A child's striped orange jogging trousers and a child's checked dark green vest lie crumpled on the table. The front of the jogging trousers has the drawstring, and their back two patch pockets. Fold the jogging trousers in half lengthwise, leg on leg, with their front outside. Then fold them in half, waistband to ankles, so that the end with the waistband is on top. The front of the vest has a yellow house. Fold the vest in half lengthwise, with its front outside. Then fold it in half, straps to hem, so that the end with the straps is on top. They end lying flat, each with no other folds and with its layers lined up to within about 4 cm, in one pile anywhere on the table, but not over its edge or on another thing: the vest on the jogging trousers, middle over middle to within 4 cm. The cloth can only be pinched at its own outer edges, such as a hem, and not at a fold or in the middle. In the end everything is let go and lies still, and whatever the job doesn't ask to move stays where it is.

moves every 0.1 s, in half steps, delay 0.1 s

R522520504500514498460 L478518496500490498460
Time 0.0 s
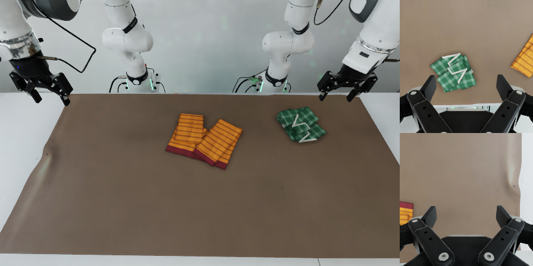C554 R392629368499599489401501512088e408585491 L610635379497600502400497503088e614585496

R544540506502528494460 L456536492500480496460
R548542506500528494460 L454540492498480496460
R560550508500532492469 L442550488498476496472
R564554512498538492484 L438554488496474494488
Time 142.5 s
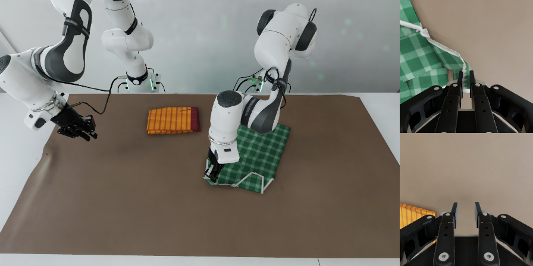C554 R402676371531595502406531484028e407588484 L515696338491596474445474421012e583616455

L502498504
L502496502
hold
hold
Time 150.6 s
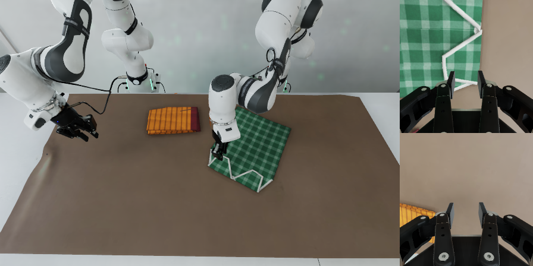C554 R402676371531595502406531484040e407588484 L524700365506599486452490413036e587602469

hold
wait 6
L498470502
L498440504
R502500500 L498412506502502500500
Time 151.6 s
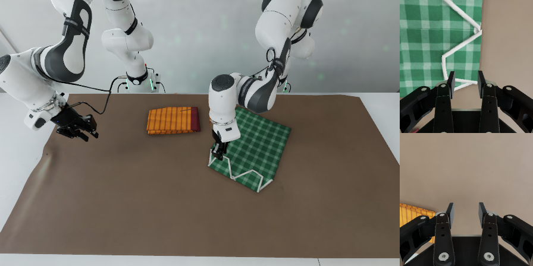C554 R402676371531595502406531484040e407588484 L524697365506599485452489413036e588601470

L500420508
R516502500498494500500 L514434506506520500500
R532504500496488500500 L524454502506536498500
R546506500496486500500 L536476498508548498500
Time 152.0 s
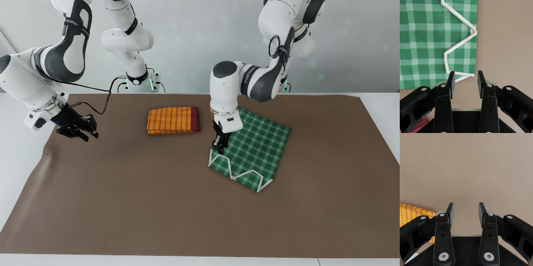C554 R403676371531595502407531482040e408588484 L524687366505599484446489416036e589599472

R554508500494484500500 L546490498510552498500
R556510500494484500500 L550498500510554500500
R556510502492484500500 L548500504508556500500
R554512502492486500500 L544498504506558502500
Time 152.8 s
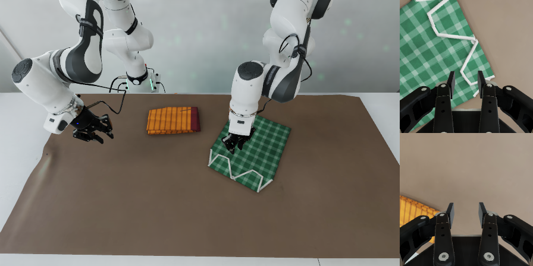C554 R419678370531595504411530465040e410588483 L538686364498599489409494459036e596596474

R554512508490486500500 L540498502502558504500
R554510508490486500500 L540496502500558504500
R554510510490486500500 L538496502500558504500
R554510510490484500500 L538496500498558504500
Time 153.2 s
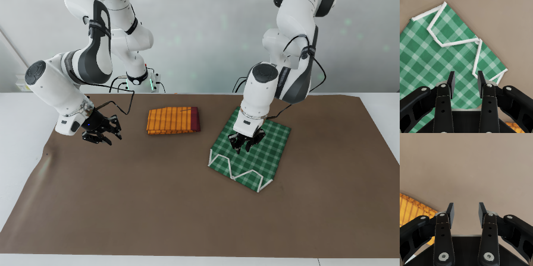C554 R426679370530595504415529457040e412588483 L545687363495599491401493486036e599594475

R554510512490484500500 L536496500498558504500
R554508512490486500500 L536496500498558506500
R554508512490486500500 L536496500498556506500
R554508512490486500500 L538496500496556506500
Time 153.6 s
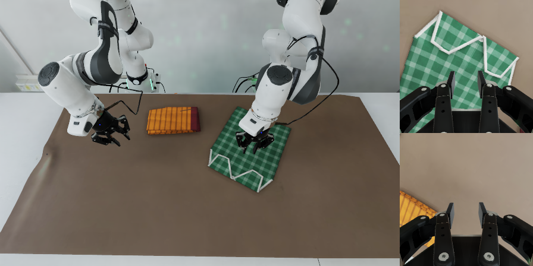C554 R433680370530595504418528450040e413588483 L550687363491599492401492510036e602593475

R554508512490484500500 L538496500496558504500
R554508512492484500500 L536496500494558504500
R552510512492484500500 L534494500494558506500
R552510510490486500500 L534494500494558506500
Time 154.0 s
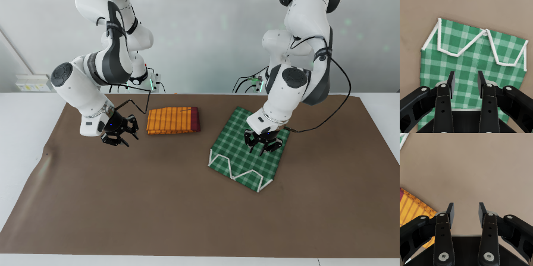C554 R440680370530595505423527443040e414588483 L556687362488599493408491538036e604593476

R552512506490486500500 L536494500494558506500
R552514506490486502500 L536494498492556506500
R552514506492484502500 L536494498492556506500
R552514506492484502500 L534494498492558506500
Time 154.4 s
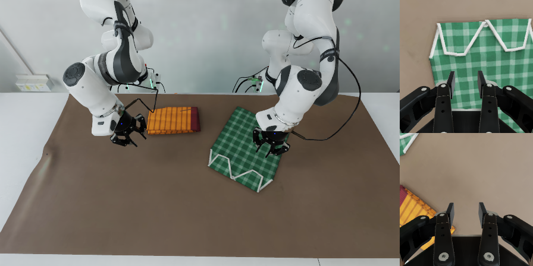C554 R449681371530595504428525435040e416588483 L564687361484598495424491564036e607592476

R550516504492484502500 L534494500492558506500
R550516502490484502500 L534494500492558506500
R550516500490484502500 L534494502492558506500
R550516500490484502500 L534492502492558506500
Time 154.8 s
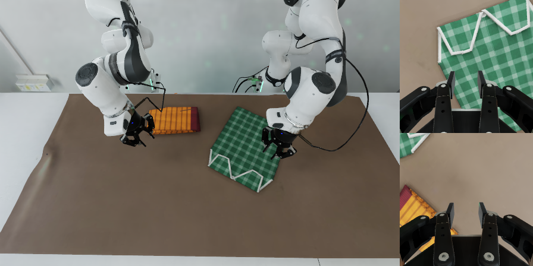C554 R456682371530595504434524429040e417588483 L570688360480598495445493583036e609592476

R550516500492484502500 L534492504492556508500
R550516500492484502500 L534492504492556508500
R552516498492484502500 L536492504490558508500
R552514494490484502500 L534492504490558506500
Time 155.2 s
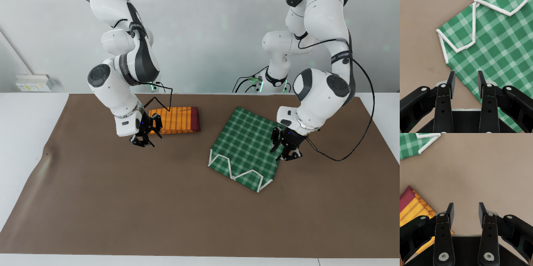C554 R464683372530595504440522423040e419588482 L576688359477597496470497595036e610592476

R552512492490484502500 L534492504490558508500
R550510492490484502500 L530490506490554508500
R544510490492486502500 L526490504492548508500
R538508490492488504500 L520490504492542506500
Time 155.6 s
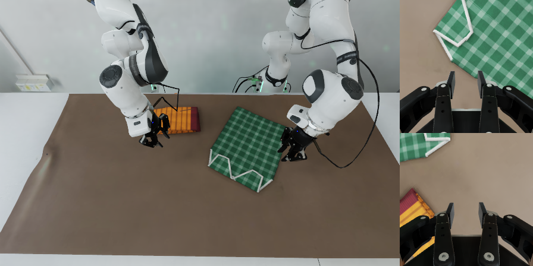C554 R470684373530595504446521419040e420589481 L582688359474596497494502600036e612592476

R526508490494492504500 L508490504496530506500
R522508490494492504500 L504490502496526506500
R518508490492492504500 L504490502496524506500
R520506490492492504500 L506490500496526506500
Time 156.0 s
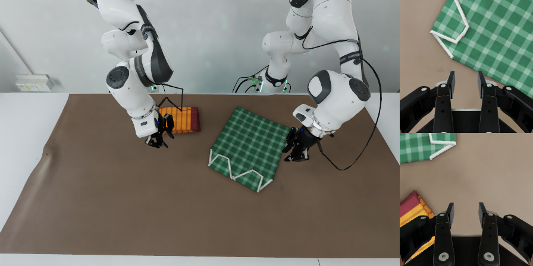C554 R473685372530595505448520417040e421589481 L584688359473596497504504600036e613592476

R522506490492492504500 L510490500496526506500
R524506492494492504500 L510490500496526506500
R518506490494494504500 L506490500498520506500
R512508490494496504500 L500490500498514506500
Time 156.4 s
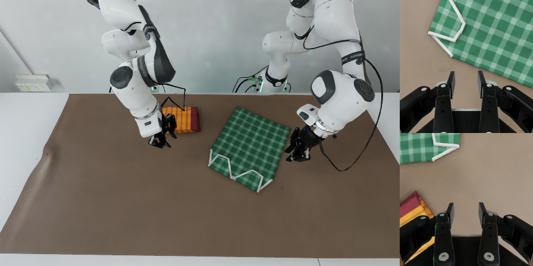C554 R476685373530595505451520415040e422590480 L587688359472596497514507599036e614592476

R506506490494498504500 L494490498500510506500
R504506490494498504500 L492490498500508504500
R504504492494498504500 L492490498500508504500
R504504492494498504500 L494490498500508504500
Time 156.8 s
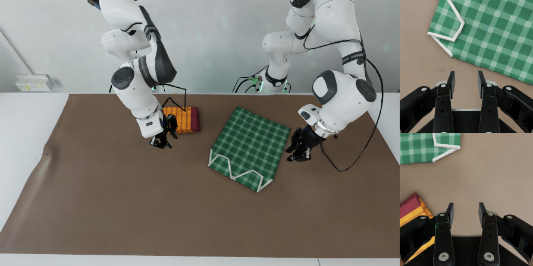C554 R476685372530595504452519415040e422590480 L586688359471596498516507598036e614592476

R504506494496498504500 L496490498500506504500
R502506496 L498492496
R500504498 L498496496
L498500496
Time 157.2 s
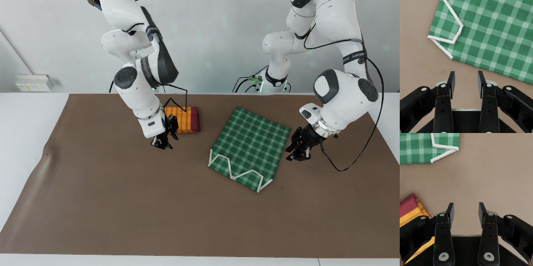C554 R477686371529596503452517414040e422590480 L586687359470595498518508598036e614592476

L498502498
L498504498
L500504498
L500504498
L500504498
L500504498
L500504498
L500502496
hold
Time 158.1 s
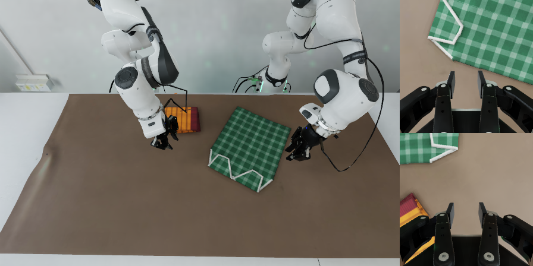C554 R477686371529596502452517414040e423590479 L586687359469595499518507598036e614592475

hold
hold
hold
hold
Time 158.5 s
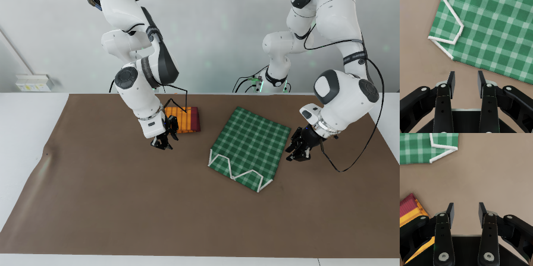C554 R477686371529596502452517414040e423590479 L586687358469595498518508598036e614593475

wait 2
R528500504496502502500 L486508498502508498500
R558500506492502504500 L472514494504516496500
R588500506488502504500 L460518488506522494500
R580502508490502502500 L466518486504520492500
R580506506490502502500 L468522484504522490500
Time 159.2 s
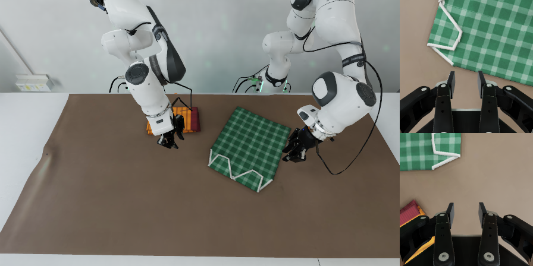C554 R486685372527596498451512414040e425590480 L581688358469595503525506597036e614594472

R578510502490502502500 L470522484504524490500
R586512500488502502500 L468522484506526488500
R572512498490502502500 L476518486504522490500
R576518498490502502500 L474520484504522490500
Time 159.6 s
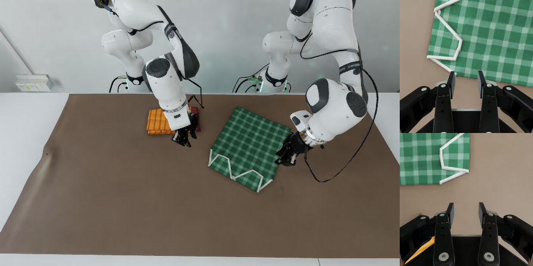C554 R498686374525597493449507414040e428591480 L575691356471595509535503593036e613598466

R580522496490502502500 L474524484502522490500
R588528496490502502500 L472528482502524490500
R574524496492502500500 L478522484502520490500
R572538494 L478526484502516490500
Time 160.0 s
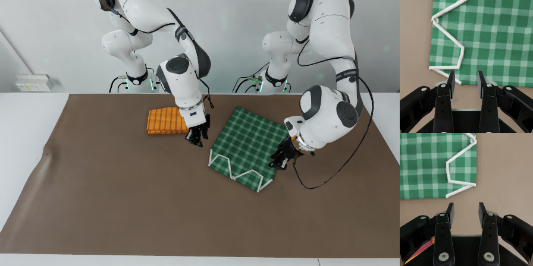C554 R509688375523597489448502414040e432593478 L570694355472595513545501589036e611602461

R568548492 L480528484500516492500
R574560492496502500500 L478532486498516492500
R560550492 L484526488498514492500
R558560494 L488536490498512492500
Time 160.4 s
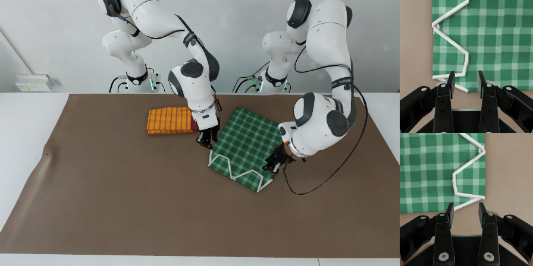C554 R519696375523596487448501415040e437596474 L565699353473595516551500586036e610606456

R550566494 L490542488498510492500
R544564492 L492544488496508492500
R534564492 L496550488496506492500
R524558492 L498550486494506492500
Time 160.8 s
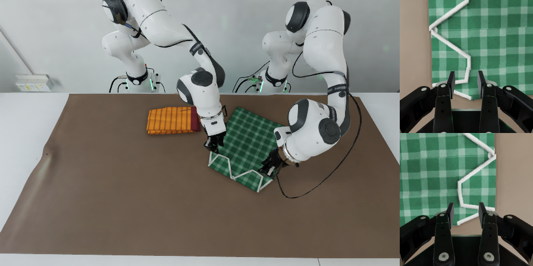C554 R524706375523597487448501415040e440600471 L563705353474595518553499585036e609609454

R516550492 L502546488494504492500
R512534492 L504536490494504492500
R510528494 L506530492494504492500
R510522494 L506526492494504492500
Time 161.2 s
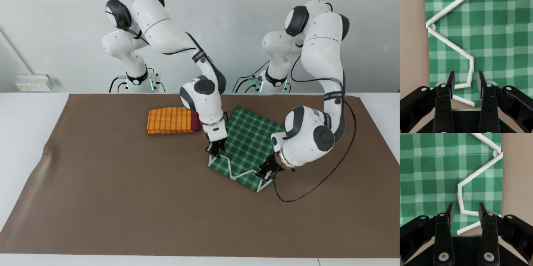C554 R525711375523597487448501415040e442603469 L563710353474595518553499584036e609611452

R510522496 L506524492494504492500
R508524496 L506526494494502492500
R508524496 L506526494494502492500
R508526496 L506526494494502492500
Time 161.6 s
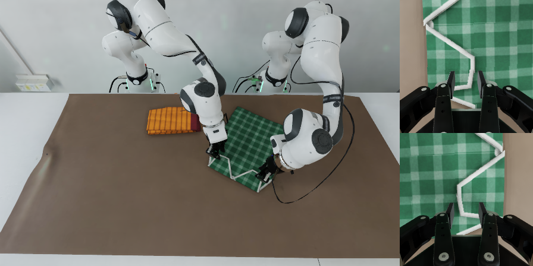C554 R525714374523597487448501415040e443604468 L563713352474595518553499585036e609612451

R508524498 L506524496494504492500
R506518498 L506518496494504492500
R506512498 L506512498494504492500
R506506498 L506508498492502492500
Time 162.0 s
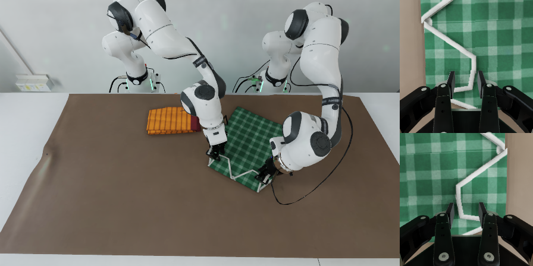C554 R525716374523597487447501415040e443605467 L563715352474595518554499584036e609613450

R506504498 L506506496492502492500
R506504498 L506506498494502492500
R504504500 L506506502494504492500
R504504500 L504504502496502494500
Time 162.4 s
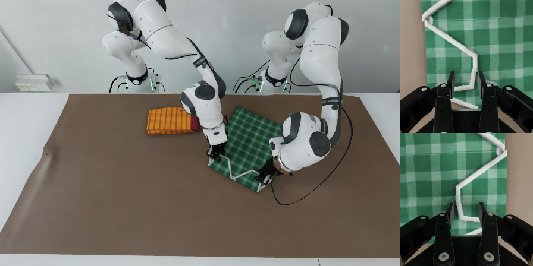C554 R526716374523596487448501415040e444605467 L563715351475595517554499584036e609613450

L504502504
L504498504
L504496504
L504494504
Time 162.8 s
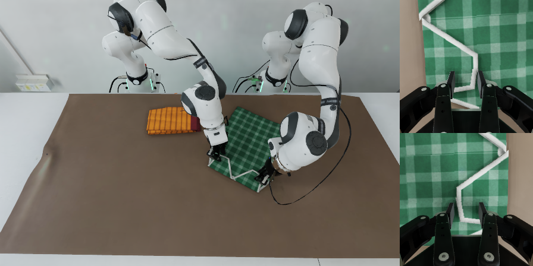C554 R526717374523596486448501415040e444605467 L563717351477596516555500583036e609612450

L504494504
L504494504
L504496504
L502498502
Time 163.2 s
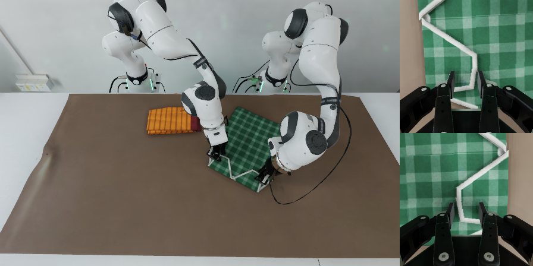C554 R526717374523596486448501415040e444605467 L563716352477596516555499584036e609612450

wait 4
R498502500 L502504498
R498506500 L502506498
R498506500 L502506498
R498506500 L500506498
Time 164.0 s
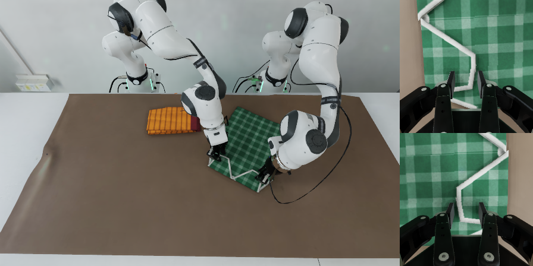C554 R526717374523596486448501415040e444605467 L563716352477596516554499584036e609612451

R498506500 L500504498
R498506500 L500504498
R498504500
hold
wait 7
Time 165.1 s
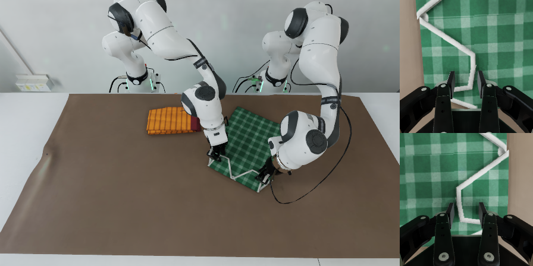C554 R526717374524596486448501415040e444605466 L564716352477596516554499584036e609612451

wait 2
R498504500 L498504498
R498508502 L498506498
R498508502 L498506498
R500506502 L498506498
R500506502 L498506498
R500506502 L498506498
R500506502 L498504498
R500506502 L498504498
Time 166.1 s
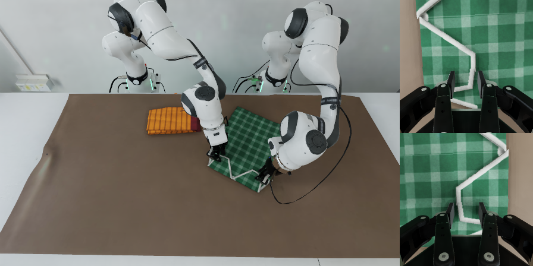C554 R526717374524596486448500415040e444605466 L564717352477596516554499584036e609612451

R500506502 L498504498
R500506502 L498504500
R500506502 L498504500
R500506502 L498504500
R500506502 L498504500
R500506502
R500506502
R500506502
R500508502 L498506500
R500510502 L498508500
R500510502 L498508500
R500510502 L498508500
R500510502 L498508500
R500510502 L498508500
R500510502 L498508500
R500510502 L498508500
R500510502 L498508500
R500510502 L498508500
R500510502 L498508500
R500510502 L498508502
R500510502 L498508502
R500510502 L498508502
R500510502 L498508502
R500498502500500500460 L498498502500500500464
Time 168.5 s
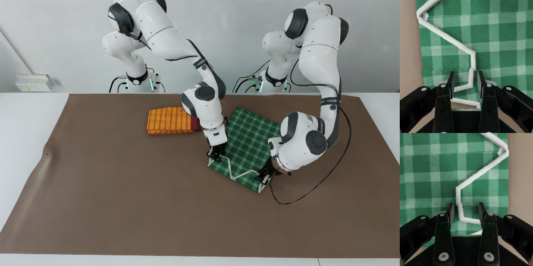C554 R526718374524596486448500415040e444605466 L563717352477596515555499584036e609612450

R500486502500500500460 L498486502500500500464
R500486502500500500461 L500486502500500500466
R498486506502500502476 L504490504502500498483
R492488502502500502488 L504490500500498498488
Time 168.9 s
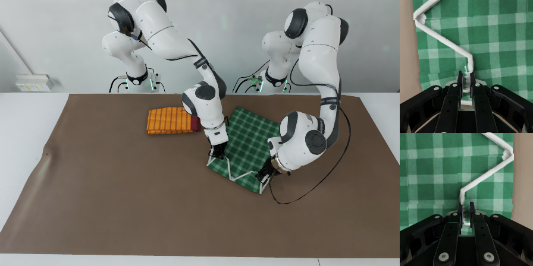C554 R527717374524596485448500415012e444605467 L563717352477596516555500584012e609612450

R492486502502500502488 L504490500500498498488
R492486502502500502488 L504490500500498498488
R492486502 L504488500
R492486502 L504488500
R492486502 L504490500
R492486502 L504490500
R492486502 L504490502
R492486502 L504490502
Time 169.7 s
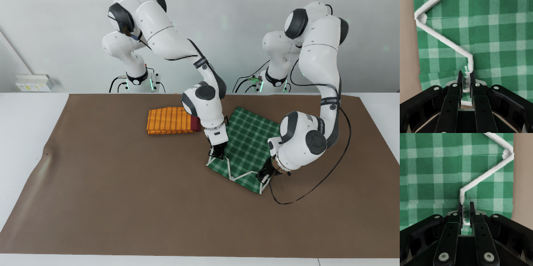C554 R527717374524596486448500415012e444605467 L563716351477596515554500584012e609612450

R494486500 L502492504
R500486498 L502492506
R504488498 L502494506
R506488498 L502494506
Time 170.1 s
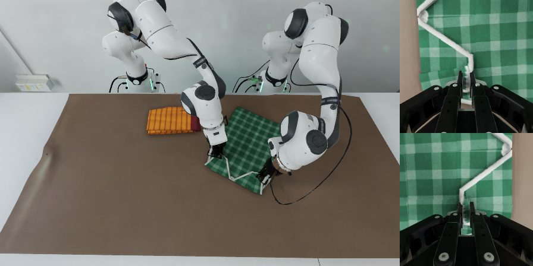C554 R525717375523596487448501415012e444605467 L563716351477596515554499584012e609612450

R506492498 L500494506
R504494498 L500496504
R504498500 L500498504
R504500500
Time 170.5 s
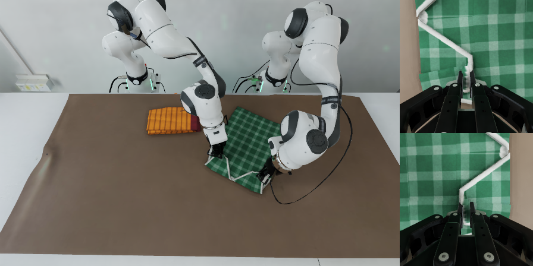C554 R526715374523596486448500415012e443604467 L563715351477596515554499584012e609612451

hold
L500502504
L500502504
hold
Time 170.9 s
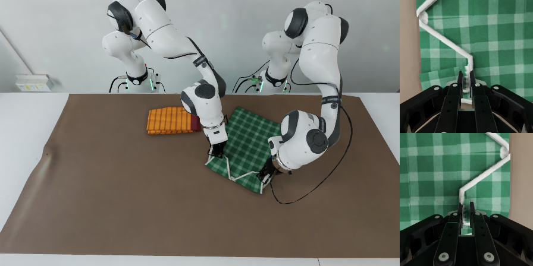C554 R526715375523596486448500415012e443604467 L563715351478596515554499584012e609612451

hold
hold
hold
R494456488 L496454488496500502490
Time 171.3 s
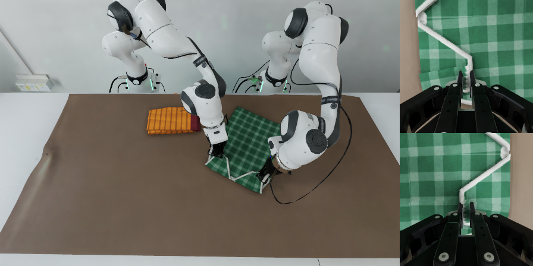C554 R526715374523596486448500415012e443604468 L563715352478596516554499584012e609611451

R486410480496500500490 L490408476494500504490
R478368480 L486366476492498506490
R470344490498498504490 L484342478492496506490
R470338512498492506490 L482338500496492506490
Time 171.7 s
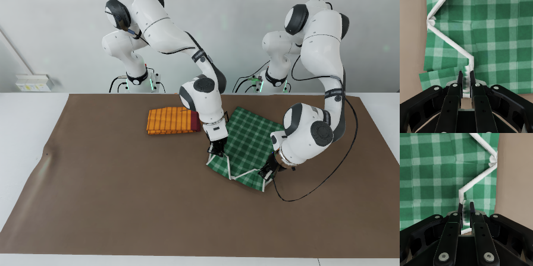C554 R524697370524596483448498415012e440600472 L563697349478597511553502585012e609607456

R472344528498488506490 L482344522498488508490
R478356544496482504490 L486354544502484508490
R480366554496480504490 L486360560504482508490
R480372560496480506490 L490364574506480508490
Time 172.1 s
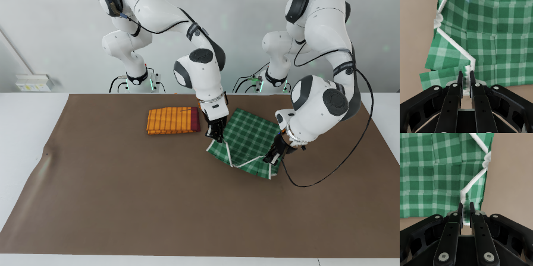C554 R522674375524596482455495411012e434593480 L563674355478597509547502588012e609599465

R478376564496480506490 L492368582506480506490
R478376564496478506490 L492370586506478508490
R476374564496478506490 L492370588504478508490
R478374562496478504490 L492372588504478508490
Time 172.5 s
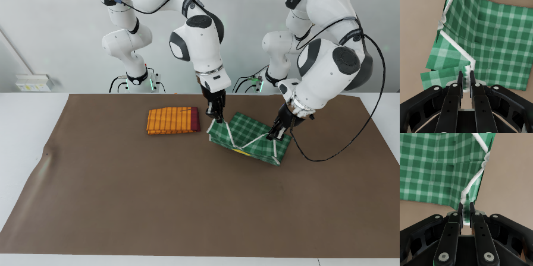C554 R520657383523595482463491407012e430588488 L562656366478597508538500593012e609593476

R480372560496478504490 L494374588502478508490
R482374558496478504490 L492374588502478508490
R486374558498478502490 L490376588502480510490
R488374558496478502490 L490376588500480510490
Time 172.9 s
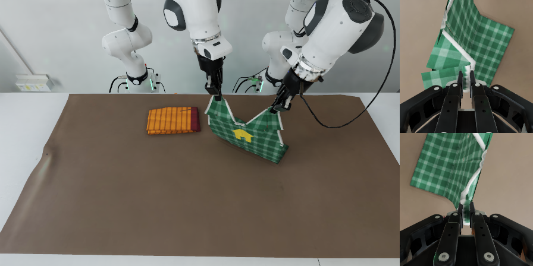C554 R518637391524595481473487404012e425585495 L563636379478597506526500596012e609587489

R488374558496478502490 L490376586500480510490
R490374560494476502490 L490376588500478508490
R490376562492476502490 L488374588498478508490
R492378562488474500490 L486372588496480510490
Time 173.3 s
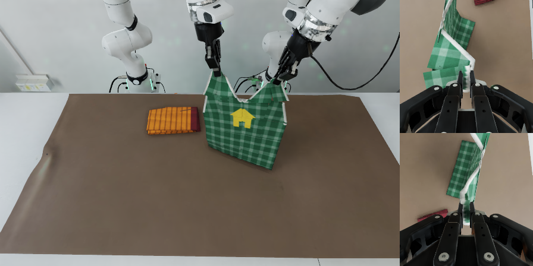C554 R516618400525595479484483403012e423584501 L563618393477597502514501599012e609585502

R492380564486474500490 L484370588494480510490
R492380564484474502490 L484372588494480510490
R490382566482474502490 L484372590494480508490
R490380564480474504490 L482372590494480510490
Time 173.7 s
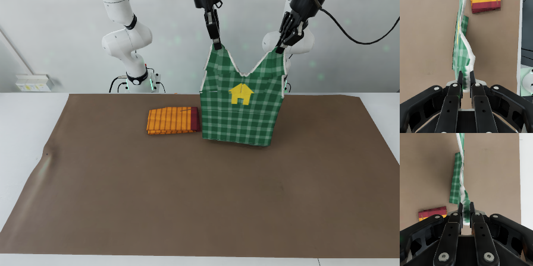C554 R515597410528592473498472404012e420583506 L562597410477597495500506600012e609584514

R492382564480474504490 L480372588494480510490
R494418546486482504490 L480408558496488510490
R496454526494488502490 L482446528498496508490
R498486508498494502490 L482478504502502508490
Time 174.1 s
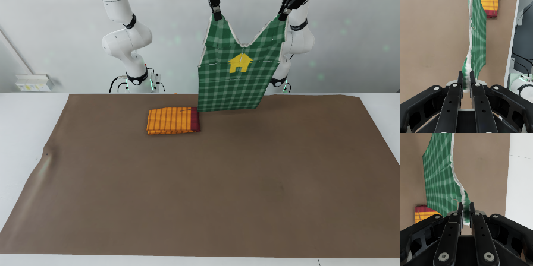C554 R515584417530590468505465407012e419582509 L562584420477597489491510599012e609584520

L480494492504504508490
L480496490504506508490
L480496488504506508490
L484496488504504506490
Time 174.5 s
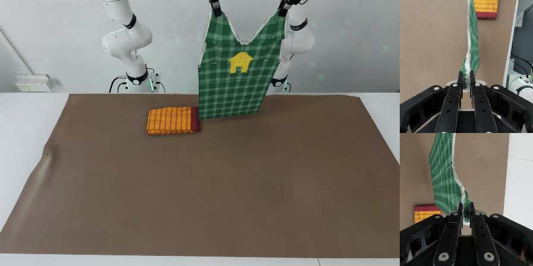C554 R514584417530590468506465407012e419582510 L561584420475596490491508599012e609584519

L490494488
L492492492
L496492498
L498494502
